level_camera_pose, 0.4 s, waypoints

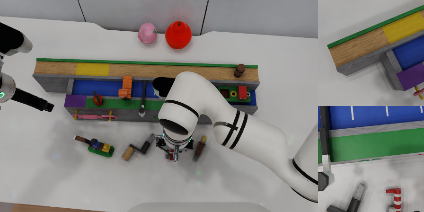R 40 708 170, 1 100 4, 100 -1 -10, 27. L -281 600 252, 9 98 20, 91 0 -41, 41. Camera 771, 0 93 38, 100 0 0
R510677292501600504600499490027 L430650313509598520591500459041

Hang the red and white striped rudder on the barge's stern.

R510685297502600504599498489027 L430650313509598520591500459040
